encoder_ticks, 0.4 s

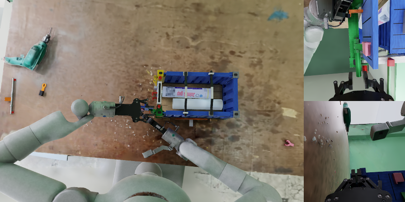R joints 23 41 -78 -105 -56 5 -19, 326 92 68, 47 88 0, 0 0 100, 4. L joints -88 75 108 -119 108 6 35, 333 51 227, 13 -96 -23, 99 14 -1, 23. Camera 265 32 1150, 12 2 -99, 16 -99 0
2305,2517,1162,858,1416,2109,1829,4,1049,2898,3276,690,3281,2119,2451,23

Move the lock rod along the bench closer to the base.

2305,2517,1162,858,1416,2109,1829,0,1042,2929,3275,692,3282,2121,2482,24
